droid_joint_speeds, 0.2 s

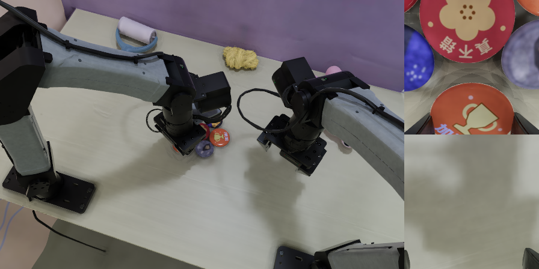R joints 35 85 59 -63 0 56, 201 -168 83, 1 1 -100, -35 -94 -1, 75. L joints -53 103 65 -52 0 -23, 186 59 29, 0 -1 -100, -50 -86 1, 49. Camera -101 -67 711, 42 11 -90, 30 -95 2

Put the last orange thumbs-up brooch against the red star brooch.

[0.00, 0.00, 0.00, 0.00, 0.00, 0.00, 0.23, 0.02, 0.08, -0.03, 0.12, 0.01, 0.02, 0.55]
